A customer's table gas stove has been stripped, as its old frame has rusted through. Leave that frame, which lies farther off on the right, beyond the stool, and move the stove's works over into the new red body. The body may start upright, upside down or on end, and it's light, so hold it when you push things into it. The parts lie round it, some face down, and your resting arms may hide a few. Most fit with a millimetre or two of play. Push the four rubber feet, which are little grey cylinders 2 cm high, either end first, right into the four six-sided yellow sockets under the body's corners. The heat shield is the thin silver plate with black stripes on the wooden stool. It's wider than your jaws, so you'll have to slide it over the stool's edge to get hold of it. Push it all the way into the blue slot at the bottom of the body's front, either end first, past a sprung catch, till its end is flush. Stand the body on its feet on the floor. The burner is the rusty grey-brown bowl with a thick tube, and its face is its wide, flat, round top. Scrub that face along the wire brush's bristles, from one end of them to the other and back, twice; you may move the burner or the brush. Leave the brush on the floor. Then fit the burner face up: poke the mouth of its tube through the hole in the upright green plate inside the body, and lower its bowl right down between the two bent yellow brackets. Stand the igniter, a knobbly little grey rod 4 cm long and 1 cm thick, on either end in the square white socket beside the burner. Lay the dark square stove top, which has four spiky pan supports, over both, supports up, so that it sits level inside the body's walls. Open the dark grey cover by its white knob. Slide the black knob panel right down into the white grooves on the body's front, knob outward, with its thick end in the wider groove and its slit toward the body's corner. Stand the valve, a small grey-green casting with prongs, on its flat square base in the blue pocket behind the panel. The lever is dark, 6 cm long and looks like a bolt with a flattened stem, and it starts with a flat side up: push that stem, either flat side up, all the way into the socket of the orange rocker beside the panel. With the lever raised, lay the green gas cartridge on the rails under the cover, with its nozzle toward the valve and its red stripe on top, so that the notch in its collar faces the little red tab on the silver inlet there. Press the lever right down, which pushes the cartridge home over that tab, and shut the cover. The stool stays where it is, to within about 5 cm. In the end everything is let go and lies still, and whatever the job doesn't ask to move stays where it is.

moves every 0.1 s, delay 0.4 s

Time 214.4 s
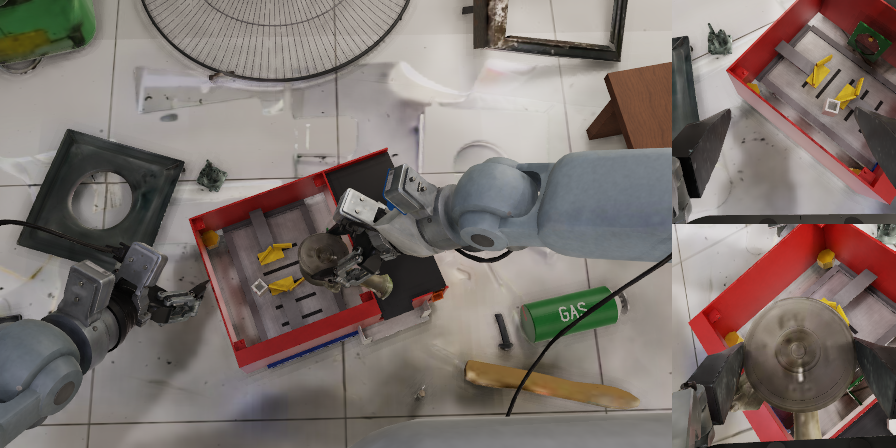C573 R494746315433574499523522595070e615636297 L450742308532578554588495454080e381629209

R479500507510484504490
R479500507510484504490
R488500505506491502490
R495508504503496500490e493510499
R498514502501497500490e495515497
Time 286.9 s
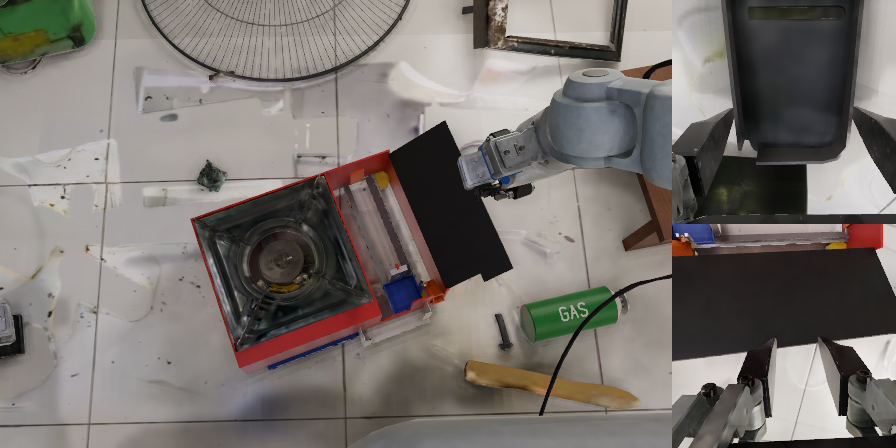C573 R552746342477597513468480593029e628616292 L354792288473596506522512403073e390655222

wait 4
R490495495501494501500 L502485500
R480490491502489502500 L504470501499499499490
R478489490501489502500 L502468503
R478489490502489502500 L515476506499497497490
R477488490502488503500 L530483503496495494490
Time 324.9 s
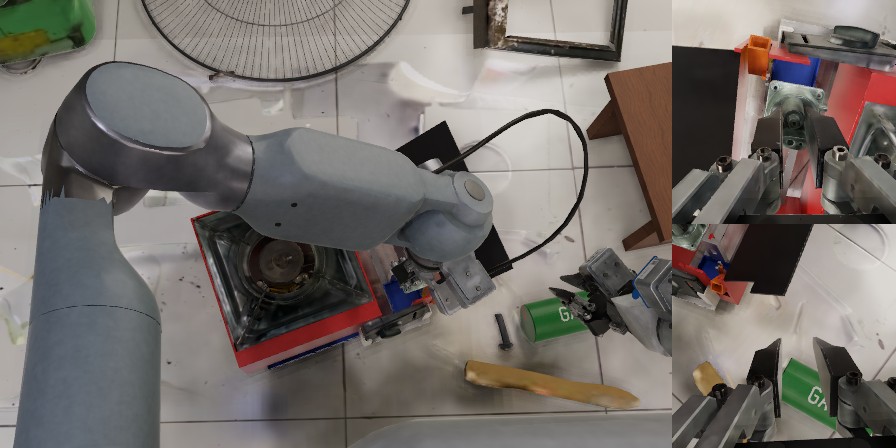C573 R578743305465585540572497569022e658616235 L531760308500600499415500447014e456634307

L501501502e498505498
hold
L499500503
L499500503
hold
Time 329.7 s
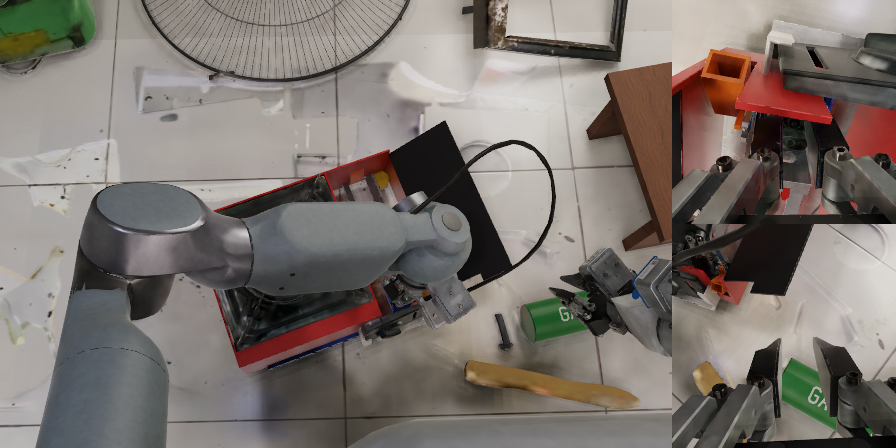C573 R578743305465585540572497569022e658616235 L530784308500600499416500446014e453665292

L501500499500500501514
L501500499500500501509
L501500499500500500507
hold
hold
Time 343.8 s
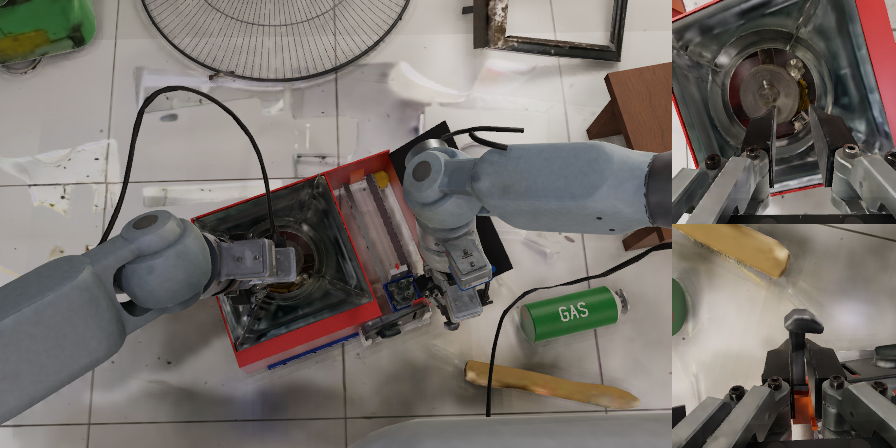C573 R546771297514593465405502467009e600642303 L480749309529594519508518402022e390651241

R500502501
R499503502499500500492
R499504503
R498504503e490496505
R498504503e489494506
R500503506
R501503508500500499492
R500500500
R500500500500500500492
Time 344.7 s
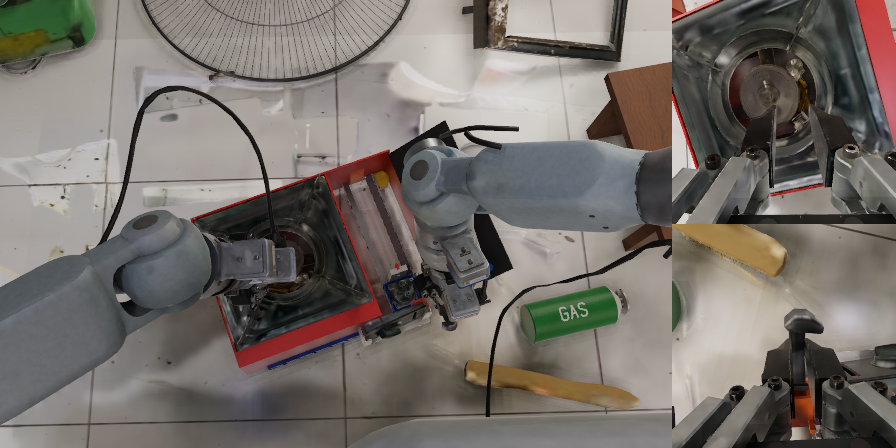C573 R545772297514592463405501467009e598642303 L480749309529594519508518402022e390651241

hold
hold
hold
hold
R501500501
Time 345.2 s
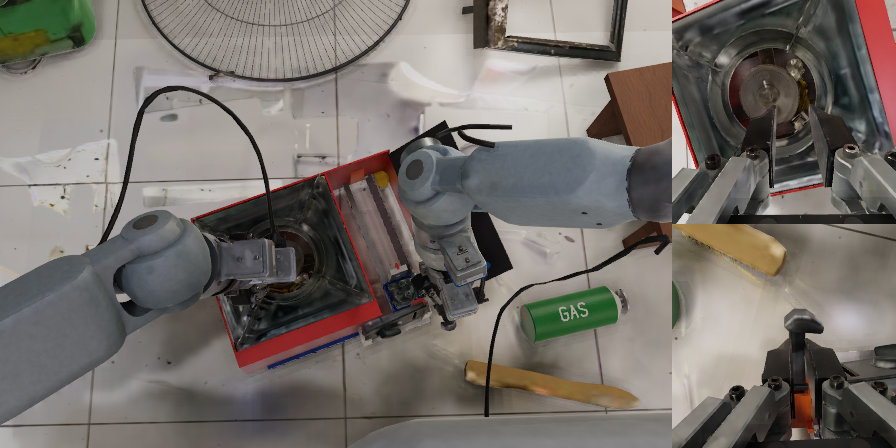C573 R545773297514592463406501467009e596642304 L480749309529594519508518402022e390651241

R502500501501501500492
R502500502
R500500501
R500501502501500500492e494493504
R499501503e493492505
R501501502
hold
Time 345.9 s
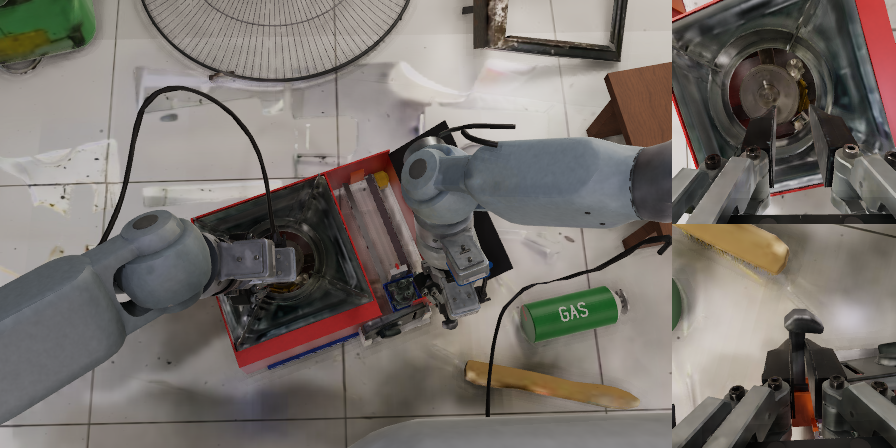C573 R545773297514592463405501468009e596641304 L480749309529594519508518402022e390651241

hold
hold
R500501502
R500501503
R500501504
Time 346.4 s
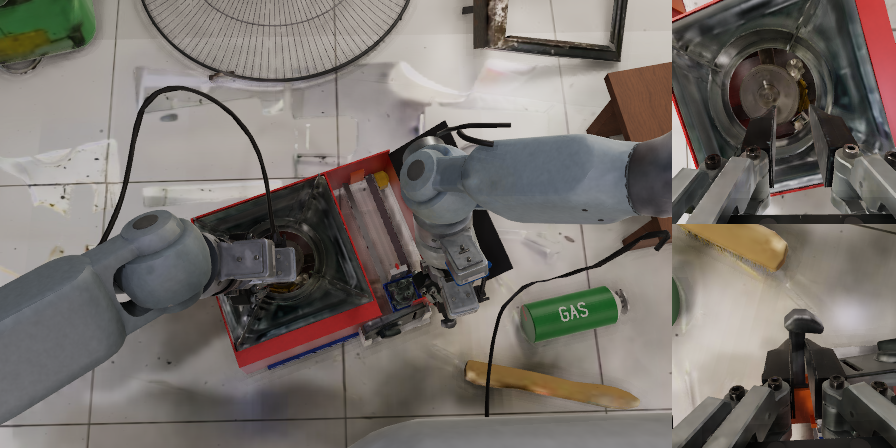C573 R545773298514592464405501468009e594640305 L480749309529594519508518402022e390651241

R500502503
R500503504
R500503504e491497503
R500503504e490497504
R500502505
R500501503
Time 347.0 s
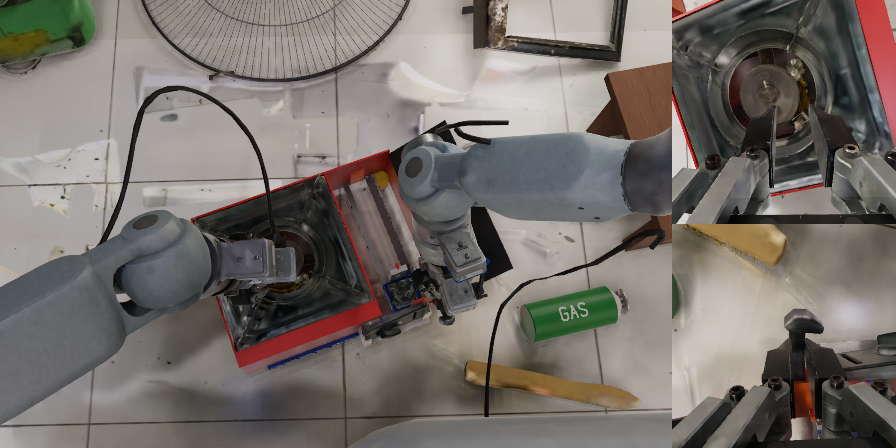C573 R544774299513592464405501468009e593640306 L480749309529594519508518402022e390651241

hold
hold
hold
R501500500500500499514
R501500500500500499506
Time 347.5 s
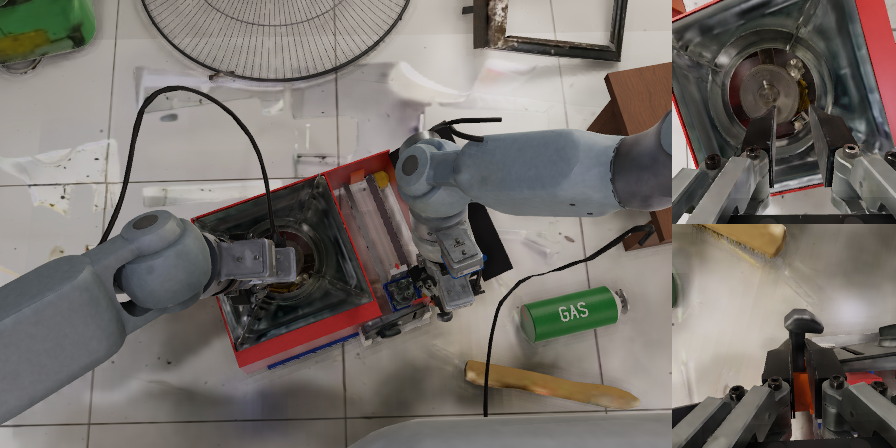C573 R544775301513592464405501468009e591639306 L480749309529594519508518402022e390651241

hold
hold
hold
hold
R499491500501500501500
R499482501503500502500
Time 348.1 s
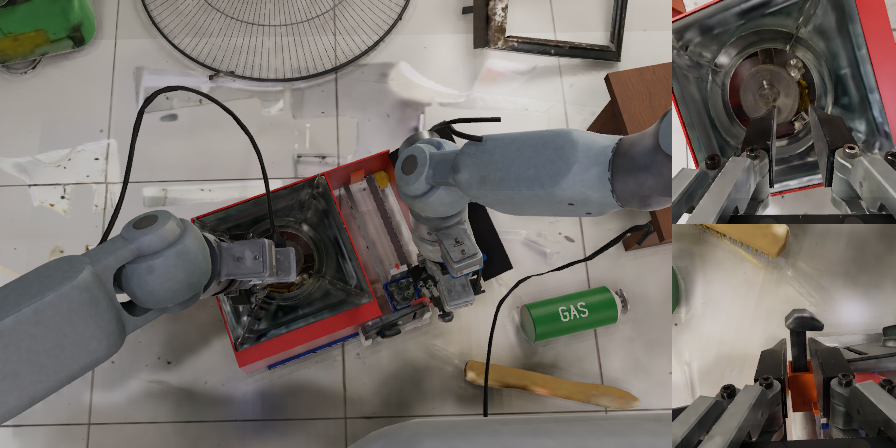C573 R544775301514592464405502468015e591639306 L480749309529594519508518402022e390651241

R499484499510499504521
R498491495516498507521
R497493485516497509516
R497493484516497508505
R497495486516498508500
R498497485515498508500
R499503486508498505500
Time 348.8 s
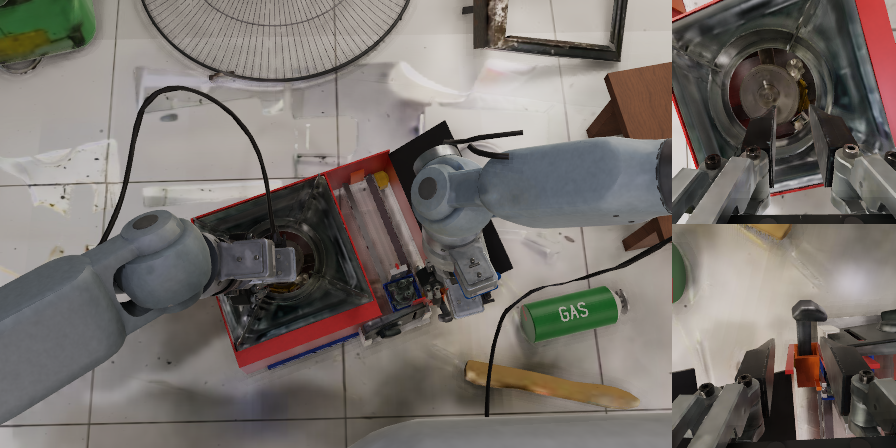C573 R545771303509598482405502467033e600634305 L480749309529594519508518402022e390651241

R499507487
R498507497
R500508500
R500508499
R500509500
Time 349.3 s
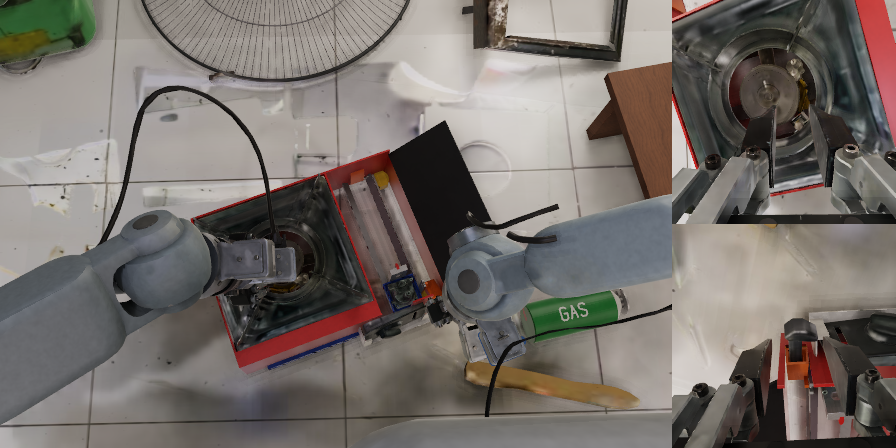C573 R544770299498600505406500465036e611633300 L480749309529594519508518402022e390651241

R499506499
R500503499500500500495
R500501499500500500495
R500501499500500500490
R500501499500500500490
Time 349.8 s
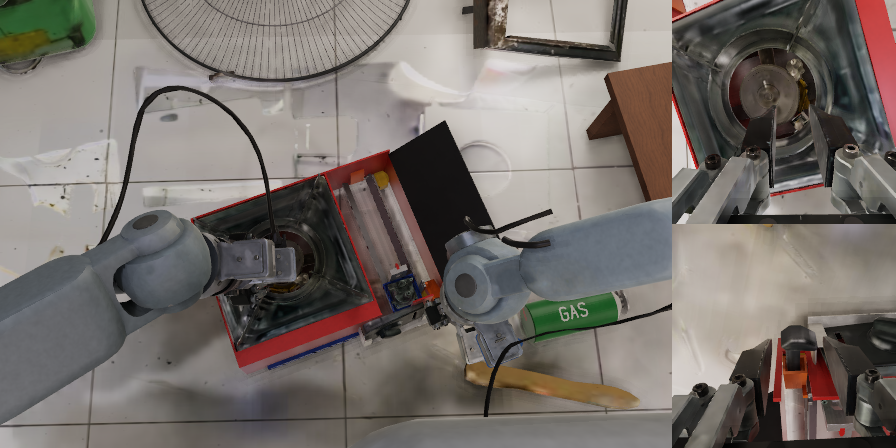C573 R544773299498600506406500465036e610635300 L480749309529594519508518402022e390651241

R500501499500500500490
R500501499500500500490
R500500499500500500490
R500500499500500500490
R500500499500500500495
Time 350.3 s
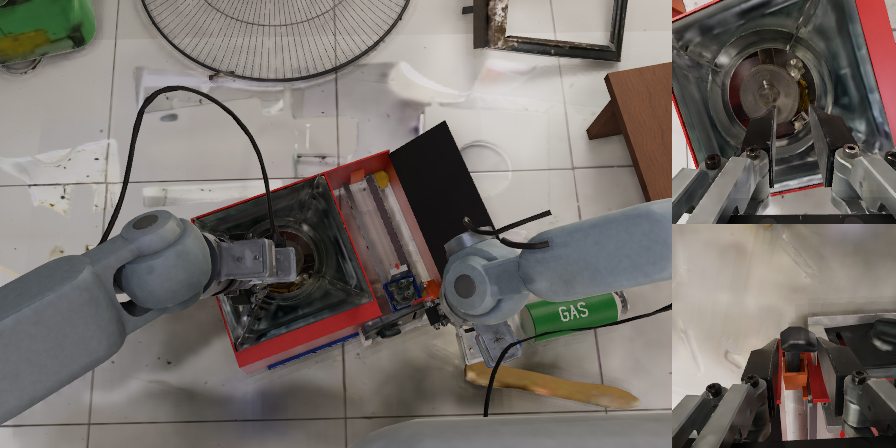C573 R544774299498600506406500465025e610635300 L480749309529594519508518402022e390651241

R500500499500500500495
R500500499500500500495
R500500499500500500505
hold
hold
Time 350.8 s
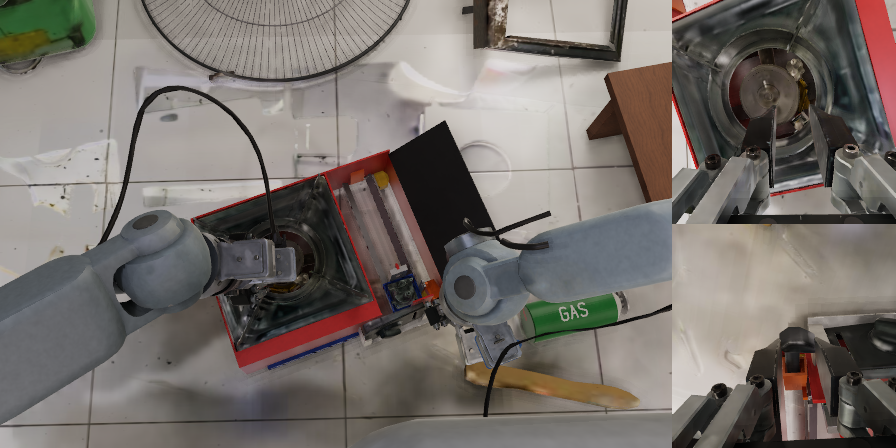C573 R544774299498600506406500465022e610636300 L480749309529594519508518402022e390651241

R499501502498500499500
R497501505497500499500
R496500509497500499500
R496499511497500499500
R497498510
R497495511496500499500
R496492511493500498500
R495493514497501498500
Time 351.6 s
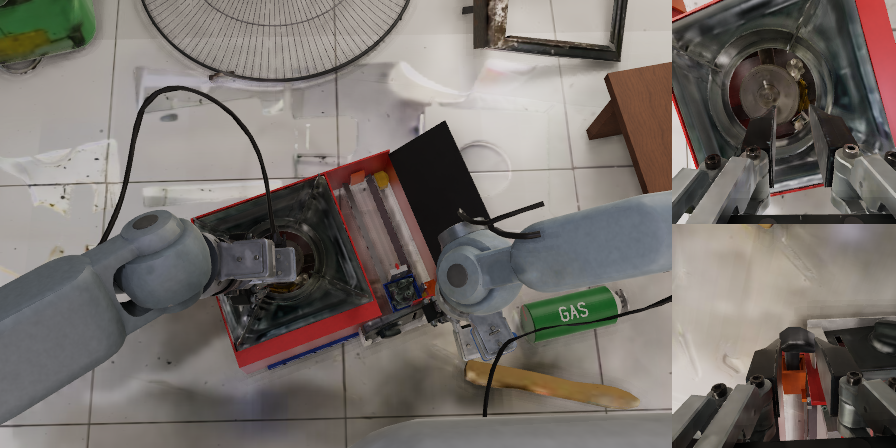C573 R544774299500600501406500465022e608636301 L480749309529594519508518402022e390651241

R496496512
R497497509
R497497509
R497497509
R498498508
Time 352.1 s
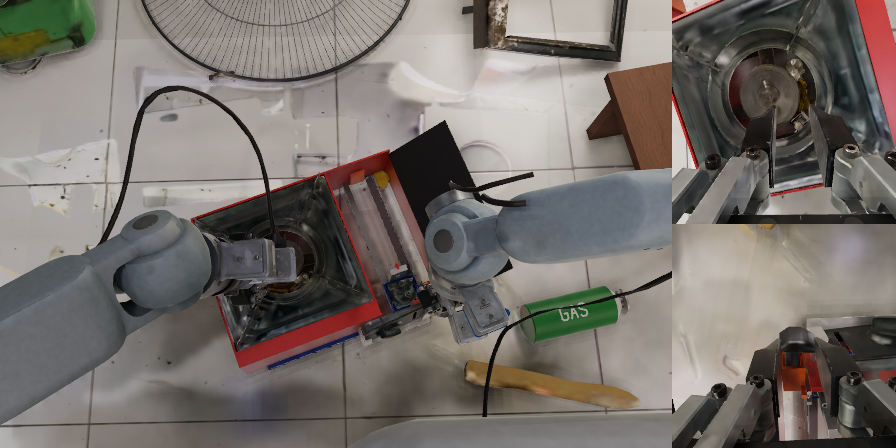C573 R543773300503600493407501464022e605634303 L480749309529594519508518402022e390651241

R499499505
R499499503
R499499503
R500500501500500500514
R500501498499500500507
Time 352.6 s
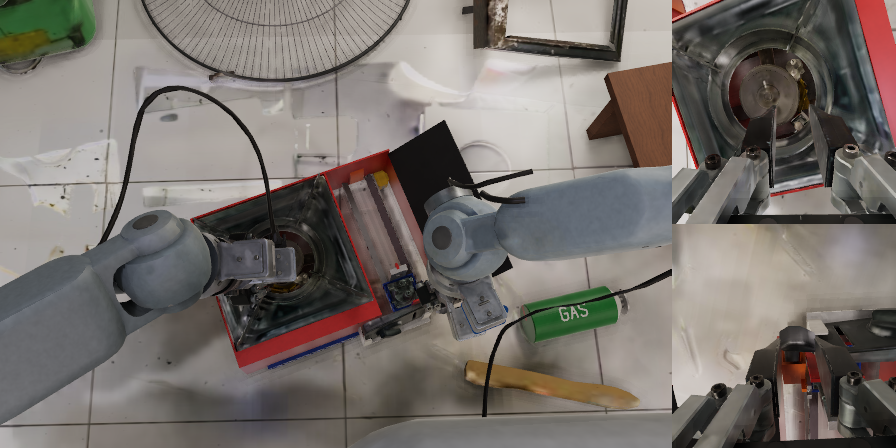C573 R543773302503600493406501465022e605634303 L480749309529594519508518402022e390651241

R501501497
R501501494
R501501495
R501501495
R501501495
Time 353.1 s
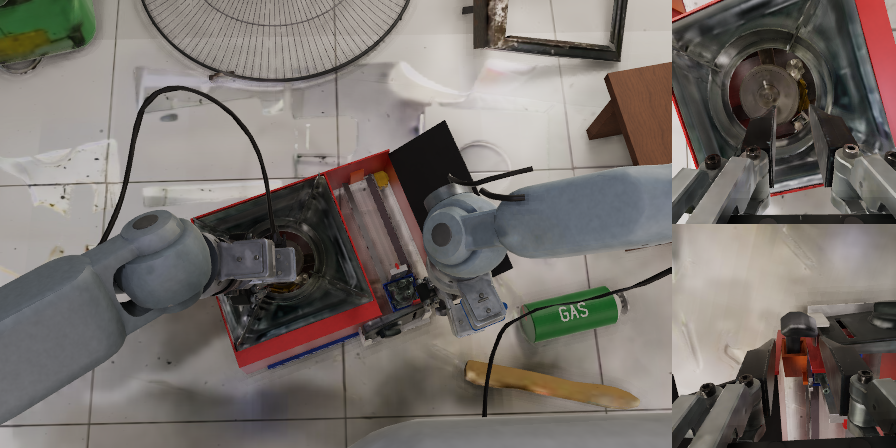C573 R542772303503600494406501465030e604634303 L480749309529594519508518402022e390651241

R501501495
R501501495
R501501496
R501501496
R501501497
R501501498
R501501498
R501501498
R501501498
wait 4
R503481498500501500500
R506462497500502500500
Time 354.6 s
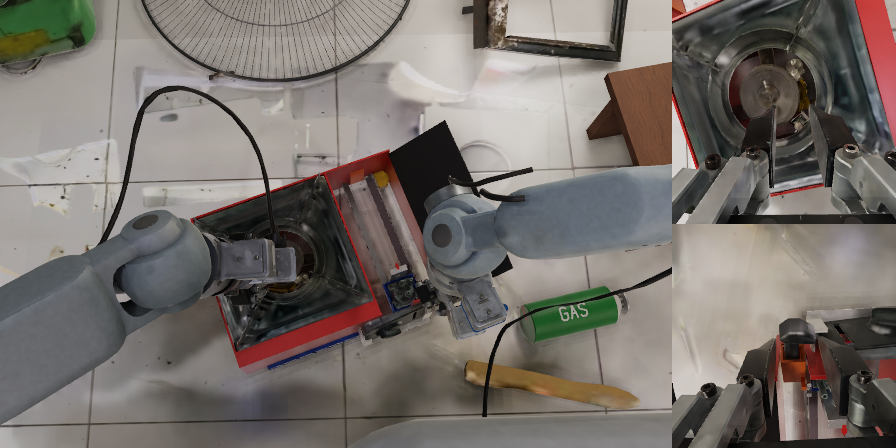C573 R543772302503600493406500465030e605633303 L480749309529594519508518402022e390651241

R516467502501509499540
R526483503501516499540
R536495502501519498540e535499480
R536497503501519498528e534501478
R534499501500519498517
R534499501500519498508
R535499502500519498500
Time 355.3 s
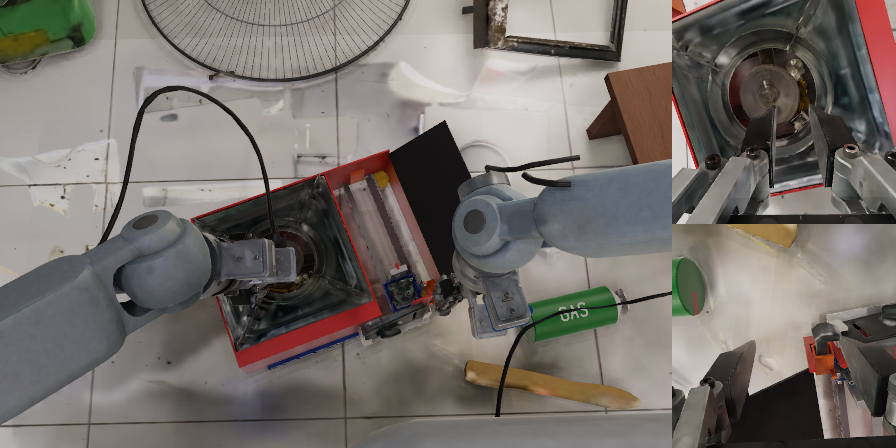C573 R552762301504600492402502481064e615627299 L480749309529594519508518402022e390651241

R535499502500519498500
R534500502501519498500
R533500503501519498500e523502475
R528502502500519498500e519504478
R523504504500520498500
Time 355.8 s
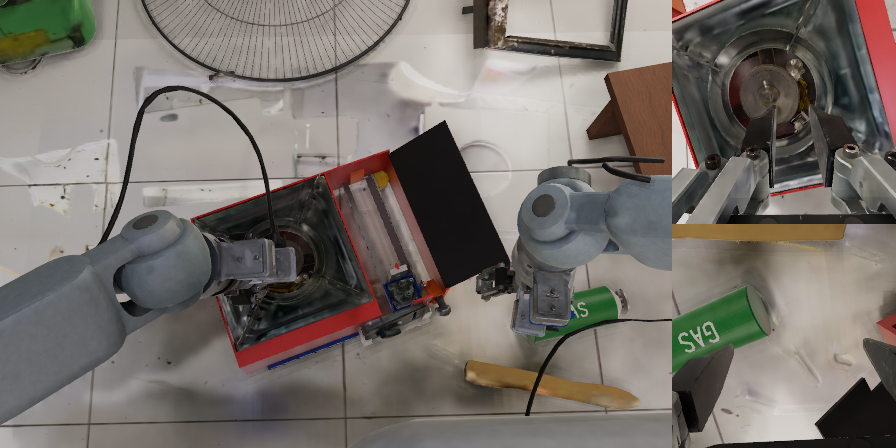C573 R570762301505599490401506515086e630626289 L480749309529594519508518402022e390651241

R518505504501519498500
R516506503501519497500
R509509502501519498500
R506510503501519498500
R503511503500519498500
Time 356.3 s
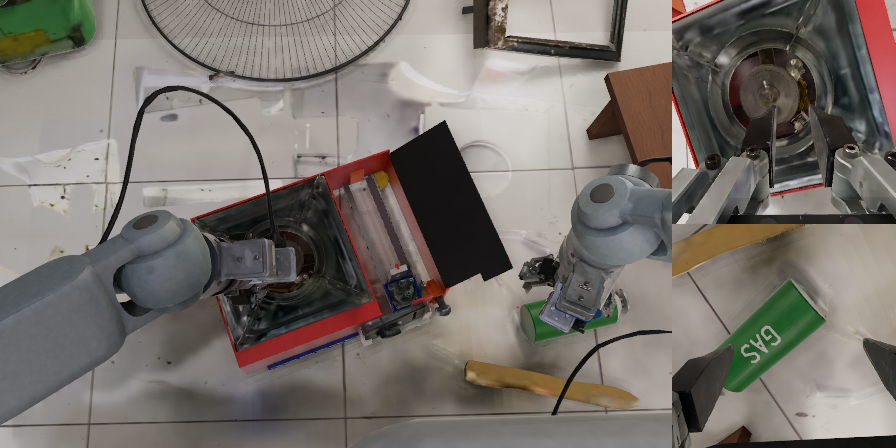C573 R584763301505599489413510548086e639627279 L480749309529594519508518402022e390651241

R501511503500519498500
R500512503501519498500e499515495
R500512503501519498500e500516494
R500511502500518498500
R501509503500515498500
